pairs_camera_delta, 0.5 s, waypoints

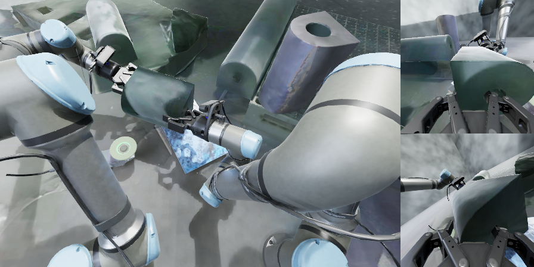R -103 -72 657, -83 -37 42, 54 -34 77, 88. L -229 -184 733, 88 44 16, -34 84 -41, 62. Camera 745, 2 -49 -87

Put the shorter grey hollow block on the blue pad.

R: position x=+17 y=+5 z=-5 rotation rx=+1.0 ry=+0.6 rz=+3.2 grip=-1 | L: position x=+26 y=+0 z=+0 rotation rx=+0.5 ry=+1.0 rz=+3.3 grip=-40
